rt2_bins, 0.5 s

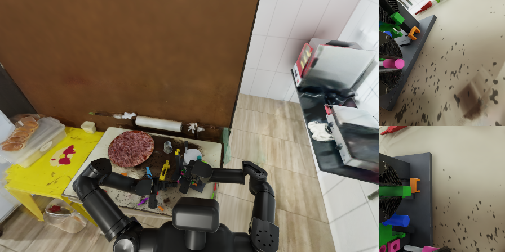R 436 -2 85, 23 -9 -97, 39 92 1, 14. L 408 120 65, 39 -60 -70, 33 80 -50, 15. Camera -121 26 1207, 68 1 -73, 4 -100 2

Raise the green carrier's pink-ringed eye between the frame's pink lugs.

0 128 128 125 128 128 128 255 128 128 128 128 128 128 255
